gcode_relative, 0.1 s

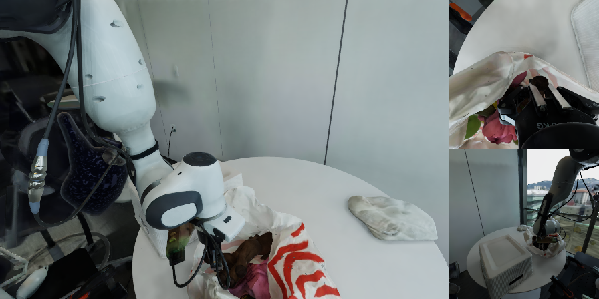R 443 -33 53, 3 2 -100, 61 79 4, 25. Camera 194 -377 605, 61 67 -43, 71 -70 -8

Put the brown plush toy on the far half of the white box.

G91 G1 X0.3 Y0.2 Z16.9 A0.0 B0.0 C0.0 S0.0
